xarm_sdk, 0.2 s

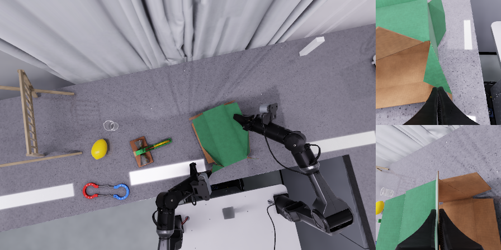R 477 -83 168, 56 64 -52, 14 -70 -70, 3. L 271 73 120, 17 -76 -63, -98 -8 -17, 0. Camera 430 129 867, 8 -1 -100, -20 -98 0
right.set_servo_cartesian([476.9, -83.4, 168.1, -126.7, -28.9, -21.6])
right.set_gripper_position(23)
left.set_servo_cartesian([271.3, 72.5, 120.4, -164.9, -49.4, -97.2])
left.set_gripper_position(0)

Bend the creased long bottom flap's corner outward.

right.set_servo_cartesian([477.6, -84.6, 159.4, -128.4, -28.8, -20.3])
right.set_gripper_position(0)
left.set_servo_cartesian([272.3, 88.1, 154.3, -171.8, -53.1, -81.7])
